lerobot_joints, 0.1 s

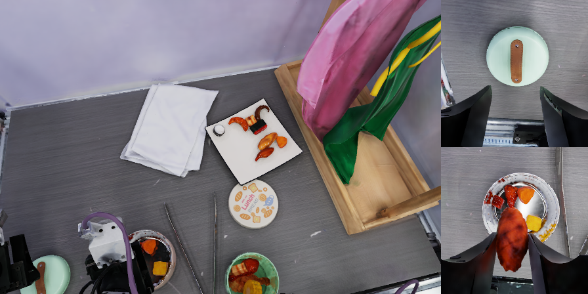R joints 74 141 146 -78 36 66, 208 172 143, 62 7 -78, 7 -100 -3, 38. L joints 25 83 61 -52 7 22, 250 418 102, 29 1 -96, 5 -100 1, 57. Camera 147 2 769, 42 -10 -90, -22 -98 0
{"right_j1.pos": 74.4, "right_j2.pos": 141.2, "right_j3.pos": 146.2, "right_j4.pos": -78.4, "right_j5.pos": 35.7, "right_j6.pos": 65.9, "right_grip.pos": 44, "left_j1.pos": 25.4, "left_j2.pos": 83.4, "left_j3.pos": 61.1, "left_j4.pos": -52.1, "left_j5.pos": 6.7, "left_j6.pos": 21.6, "left_grip.pos": 65}

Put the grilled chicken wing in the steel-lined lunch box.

{"right_j1.pos": 74.0, "right_j2.pos": 139.5, "right_j3.pos": 137.0, "right_j4.pos": -71.7, "right_j5.pos": 35.3, "right_j6.pos": 65.5, "right_grip.pos": 0, "left_j1.pos": 25.4, "left_j2.pos": 83.4, "left_j3.pos": 61.1, "left_j4.pos": -52.1, "left_j5.pos": 6.7, "left_j6.pos": 21.6, "left_grip.pos": 66}
